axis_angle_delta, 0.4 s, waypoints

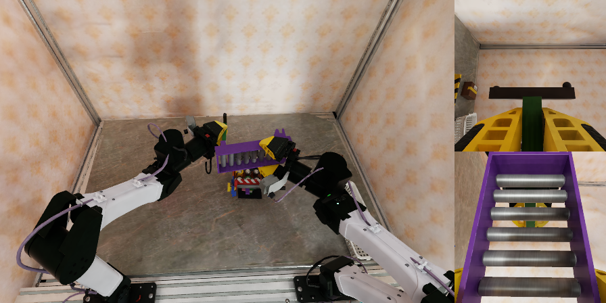R 285 -108 310, 61 79 0, -4 3 100, 88. L 383 -4 310, 64 -77 5, -3 4 100, 16. Camera -119 16 833, 62 -4 -78, -5 -100 2

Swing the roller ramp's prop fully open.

right position: 1.2 1.0 1.2; rotation: -0.19 -0.30 -0.93 3.5; gripper: 4.7
left position: 1.5 2.3 1.2; rotation: -0.15 -0.04 0.99 10.4; gripper: 0.0
